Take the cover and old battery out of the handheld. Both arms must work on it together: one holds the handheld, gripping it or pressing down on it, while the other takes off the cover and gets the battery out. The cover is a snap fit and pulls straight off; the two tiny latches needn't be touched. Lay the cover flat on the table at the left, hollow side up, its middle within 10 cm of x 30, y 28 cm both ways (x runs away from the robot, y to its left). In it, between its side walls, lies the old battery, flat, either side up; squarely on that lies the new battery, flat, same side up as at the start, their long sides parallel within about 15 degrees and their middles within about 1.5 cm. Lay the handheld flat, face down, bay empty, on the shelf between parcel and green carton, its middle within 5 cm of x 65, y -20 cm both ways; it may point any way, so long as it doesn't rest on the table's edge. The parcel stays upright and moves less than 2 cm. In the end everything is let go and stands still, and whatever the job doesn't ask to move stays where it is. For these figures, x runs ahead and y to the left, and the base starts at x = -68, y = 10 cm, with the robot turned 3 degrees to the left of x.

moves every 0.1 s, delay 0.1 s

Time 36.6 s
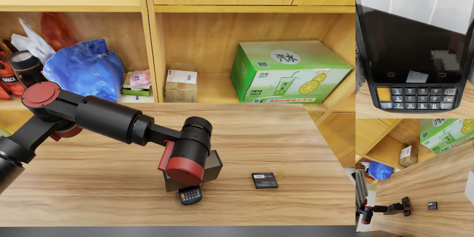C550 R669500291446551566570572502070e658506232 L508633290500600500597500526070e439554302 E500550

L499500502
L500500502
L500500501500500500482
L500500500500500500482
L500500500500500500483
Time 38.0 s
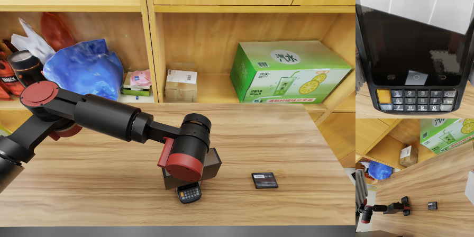C550 R669500291446551566570572502070e658506232 L507632291499600500596501526070e438553303 E500550

L503485504493497494490
L504487506490496492490
L506489506488495490490
L506490507488494489490
L506490507487494489490
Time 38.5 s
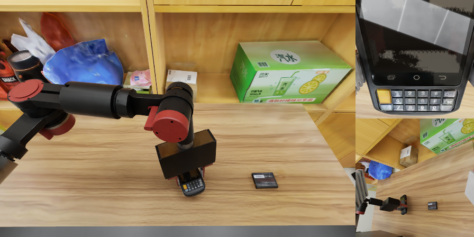C550 R669500291446551566570572502070e658506232 L509625294514598485594492533070e429556306 E500550

L506490507487494489490
L506490507487493489490
L506490507487494489490
L506490507487494489490
L506489507487494488490
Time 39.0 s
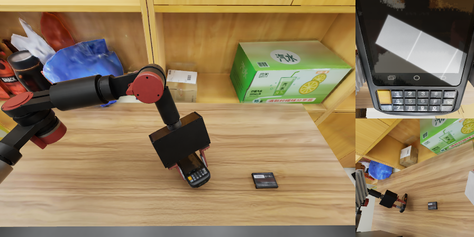C550 R669500291446551566570572502070e658506232 L513620298537586465587482547070e418565307 E500550

L506489507487494488490
L506490507486494489490
L506489507487494489490
L506489507487494489490
L506489508487495489490
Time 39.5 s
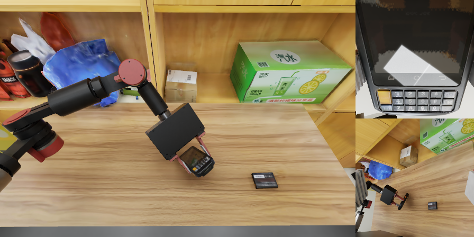C550 R669500291446551566570572502070e658506232 L516614301558565451576477561069e411576306 E500550

L506489508487494489490
L506489507487494489490
L506489507487494489490
L506489507486494489490
L506489508487495488490
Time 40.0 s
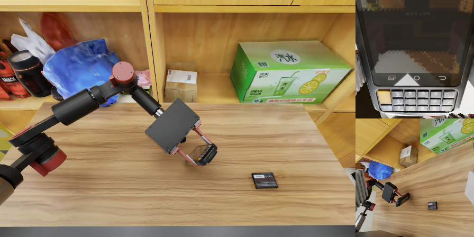C550 R669500291446551566570572502070e658506232 L519609306575538446564479574069e409587302 E500550

L506489508487495488490
L506488507486494489490
L506488507487494489490
L506489508487494489490
L506489508487494489490
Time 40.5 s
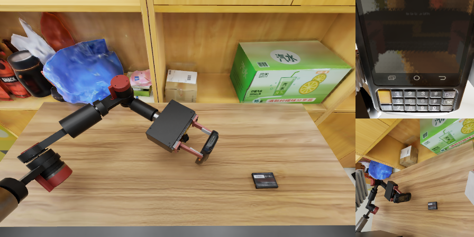C550 R669500291446551566570572502070e658506232 L522603310586507450551486585069e410597296 E500550

L506488508487495488490
L505488508487495488490
L505488508487494489490
L506489508487494489490
L503494504492497494490
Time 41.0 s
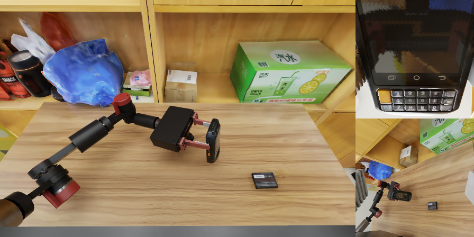C550 R669500291446551566570572502070e658506232 L525598315589477462539498592069e414605290 E500550

L501497500
L500498501
hold
hold
hold
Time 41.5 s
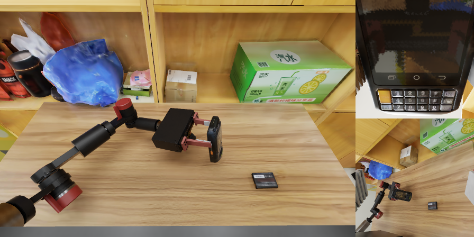C550 R669500291446551566570572502070e658506233 L526597315589472464537501593069e416607288 E500550

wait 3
R496499504499499499500e499499499
R483498514496496495500e494492506
R467498529491493490500e485482517
R450500543487490485500e476474531
R433508553483486480500e468472541
R418520558481483476500e459473551
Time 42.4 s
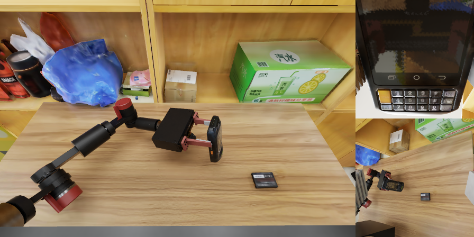C550 R652501306449570550581558502070e650499243 L526597315589472464537501593069e416607288 E500550

R406536559480480473500e452479558
R397551554480475471500e444488566
R391566545481471470500e437499570
R389578531483469472500e433511567
R390585515486466475500e432522561
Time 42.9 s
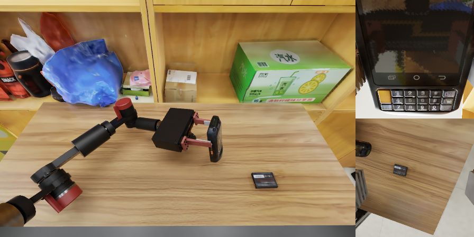C550 R591531334490599499593510536070e618495277 L526597315589472465537501593069e416607288 E500550

R393586498489464479500e433531553
R399581483491464485500e435536543
R409573471493466490500e441538532
R422561464495470495500e449536523
R437546464496475499500e459532514
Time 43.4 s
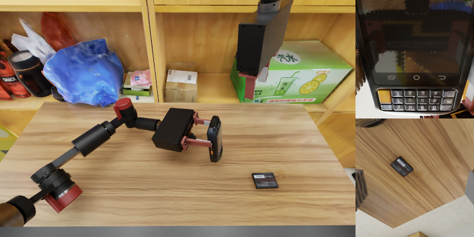C550 R543570326520597489558497582070e588509298 L526597315589472464537501593069e416607288 E500550

R454531470497482500500e469524508
R474517481498490500500e482514504
R491506493500496500500e494505501
R498501499
hold
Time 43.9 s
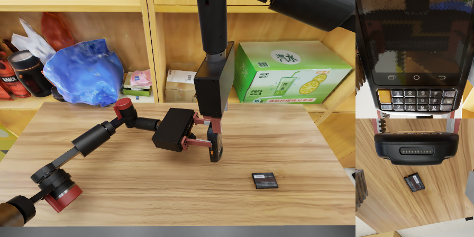C550 R527581315523597491537500593070e575519302 L526597315589472464537501593069e416607288 E500550

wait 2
R502506499
R503511499499500500500
R503510499
R503510499
R503512499
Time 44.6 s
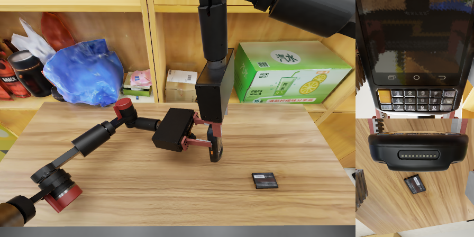C550 R528585314523597490537501593070e577521303 L526597315589472464537501593069e416607288 E500550

R502509499
R502509499499500500493
R503512499499500500493
R502509499
R502508499500500500495
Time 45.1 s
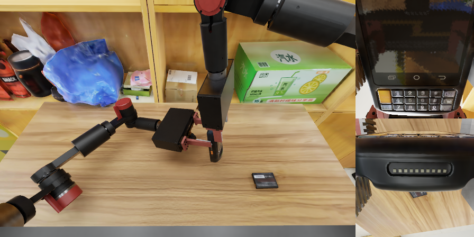C550 R529591314523597489537502593065e579524305 L526597315589472464537501593069e416607288 E500550

R502511499500500500495
R499507500
R496502502
R497501502
hold
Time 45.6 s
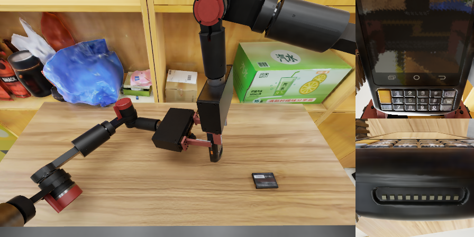C550 R529594314523597489537501593061e579525305 L525597316589472465537501593069e416607288 E500550

R499500500500500501484
R499500500500500501484
R499500500500500500488
R499500500500500500488
R500500500500500500488
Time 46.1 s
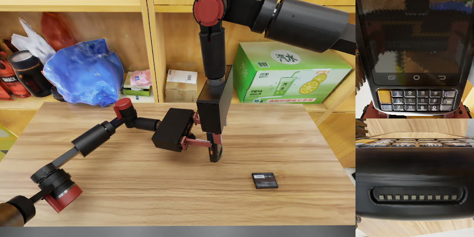C550 R529595314523597489537501593058e580525306 L525597316589472464537501593069e416607288 E500550

R503499499
R505498497
R508497496
R511496496
R509497497
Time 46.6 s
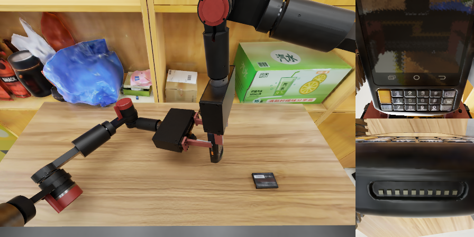C550 R530594313521597490537502593058e582525306 L526596315589472464538501593069e416607288 E500550

R508497498502500504490
R508496498503500507490
R507496498502501506490
R505496499504501509490
R505495500506501514490
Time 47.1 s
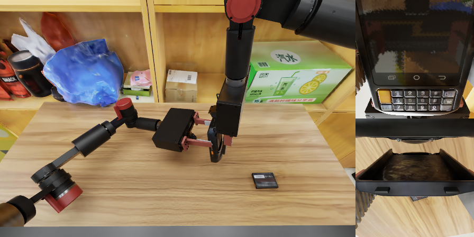C550 R535593312513599493537501593058e594524306 L526596315589472464538501593069e416607288 E500550

R507495500506502516490
R507495500506502516490
R506494500507502516490
R506494501507502515490
R506494501506502515490
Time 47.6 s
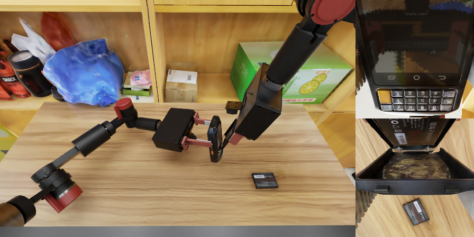C550 R537590311484599505539502592058e619525301 L526596315589472464538501593069e416607288 E500550

R506494500506502516490
R507494500506502516490
R507494500506502516490
R504497500504501509490
R502499500
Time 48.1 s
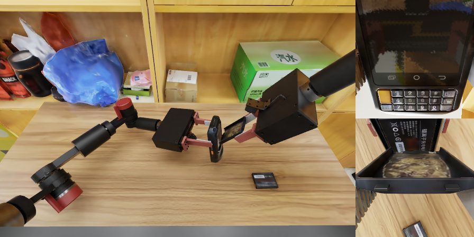C550 R541587311457589517542503591058e641532292 L526596315589472464538501593069e415607288 E500550

hold
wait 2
L489491501500499499490
L478483502501498498490
L471478504501498497490
L467475504500497497490
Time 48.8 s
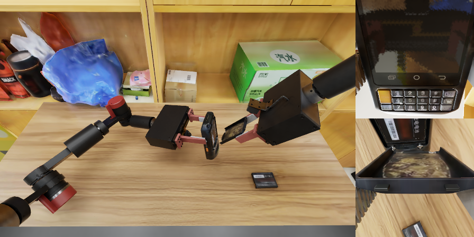C550 R540587311456588517541503591058e642532291 L520591315589470465536499593069e409608287 E500550

L463472505500496497490
L460470506500497497490
L459470505501497497490
L459469505501496497490
L459469506500496497490
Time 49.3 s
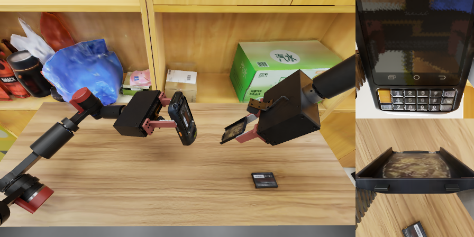C550 R540587311456588517541503591058e642532291 L499575318589465470531496595069e392610284 E500550

L460469505500496497490
L460469505501496497490
L459469505501497497490e483500492
L459469505500497497490e486501492
L460469505501496496490
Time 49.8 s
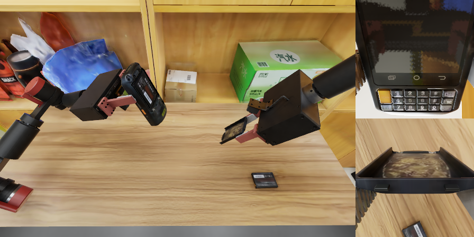C550 R540587311456588517541503591058e642532291 L476557321588460476524494597069e378608280 E500550

L460469505501496496490
L460469505500497497490
L477482503
L495496500e503503499
Le506505499
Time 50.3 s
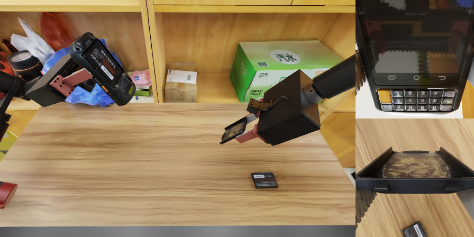C550 R540587311456588517541503591058e642532291 L459544323587456480519493598069e370606278 E500550

hold
hold
hold
hold
hold
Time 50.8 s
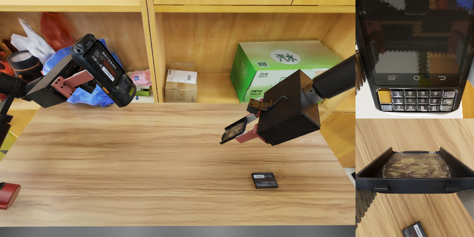C550 R540587311456588517541503591058e642533292 L460545322587456480519493598069e371607278 E500550

R497501503e498501502
R488505511501501502490e493505507
R475511520502502506490e489511512
R464517527503502508490e484517517
R456522532504502510490e478523521
R448527534504501511490e474529522
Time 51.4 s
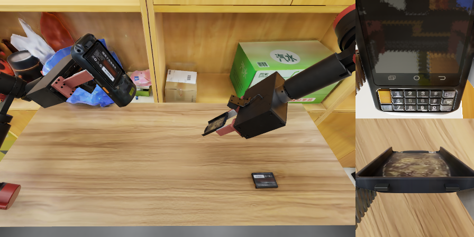C550 R527593321448583522543504590058e636539297 L460545322587456480519493598069e371607278 E500550

R442533532505500512490e469535522
R437536526506499514490e467541519
R434537516507497514490e464545516
R432537505507495515490e461547511
R431535492507493515490e461548506
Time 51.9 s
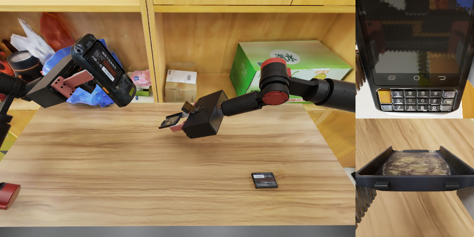C550 R494610335428564529541504591058e618559307 L460545322587456480519493598069e371607278 E500550

R433531479507492515490e460548500
R436525468506491515490e462546495
R442520459506489514490e464542491
R449514454505489514490e468537488
R457509454504490512490e471531487
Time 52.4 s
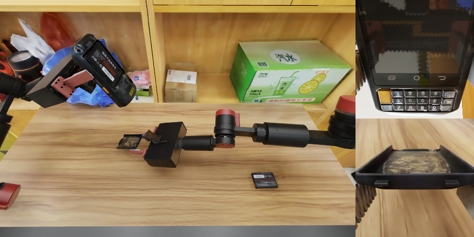C550 R460624321409537521524502597058e599583305 L459545322587456480519493598069e371607278 E500550

R466505458503491510490e476524488
R476502467502494508490e483517491
R487501480501497504490e490509494
R495500492e496503498
hold
